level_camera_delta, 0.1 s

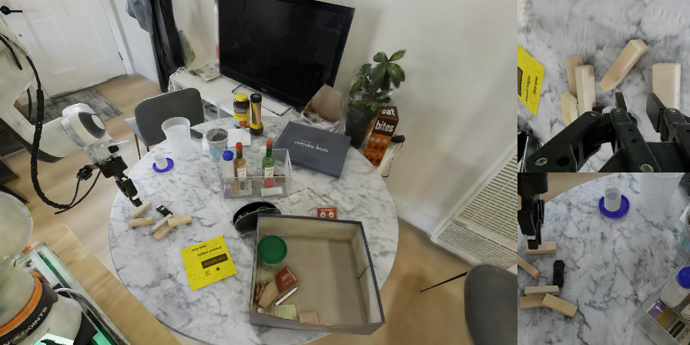R -406 680 539, 44 78 -44, -58 62 53, 27. Camera 736, 1 70 71, 100 -1 0

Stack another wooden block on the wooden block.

R548491481513515523505
